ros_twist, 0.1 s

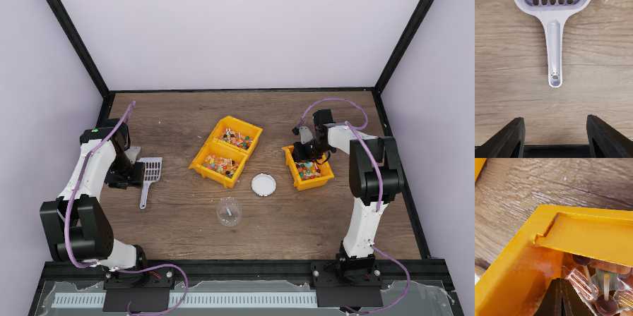R 391 -187 34, 16 49 -86, 30 -85 -43, 0. L 240 332 135, -2 0 -100, 0 -100 0, 45. Camera -167 4 965, 52 1 -86, -1 -100 -1

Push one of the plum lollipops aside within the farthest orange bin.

right_twist: {linear: {x: -0.014, y: -0.002, z: 0.000}, angular: {x: 0.00, y: 0.00, z: 0.00}}
right_gripper: {position: 0.000}
left_twist: {linear: {x: 0.000, y: 0.000, z: 0.000}, angular: {x: 0.00, y: 0.00, z: 0.00}}
left_gripper: {position: 0.045}
